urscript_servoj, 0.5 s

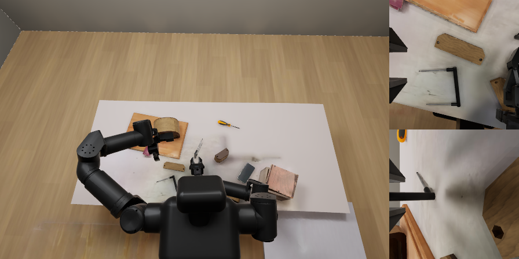R joints -22 -21 81 -91 124 2 63, 356 21 71, 80 8 -60, -9 100 1, 33. L joints 78 128 57 -112 48 59 -52, 333 254 222, -34 -8 -94, -91 -21 35, 34. Camera 6 3 1375, 40 2 -92, 1 -100 -2
servoj([-0.3765, -0.3669, 1.4059, -1.5939, 2.1612, 0.0302, 1.1083]) # right
rq_move(175) # right
servoj([1.3581, 2.2263, 0.9901, -1.9505, 0.8440, 1.0293, -0.8997]) # left
rq_move(173) # left

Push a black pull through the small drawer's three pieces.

servoj([-0.3889, -0.3316, 1.3928, -1.5184, 2.1557, 0.0420, 1.0657]) # right
rq_move(176) # right
rq_move(175) # left
